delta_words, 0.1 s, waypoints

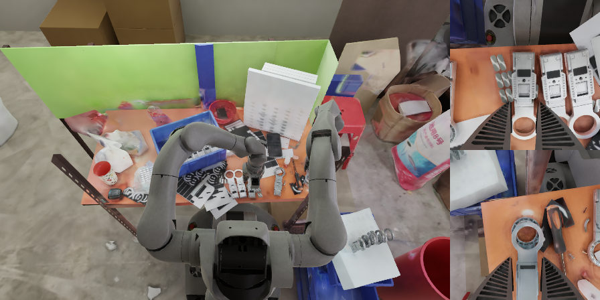R 439 1201 658, -4 99 -15, -99 -3 11, 49. L 131 1231 613, 0 99 13, -100 0 1, 44. Camera 1246, 0 84 54, 100 0 0

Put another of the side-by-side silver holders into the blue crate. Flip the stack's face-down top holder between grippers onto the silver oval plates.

R left 2 down 3 near 1 tipaway 0 close 49 L tipaway 0 close 44
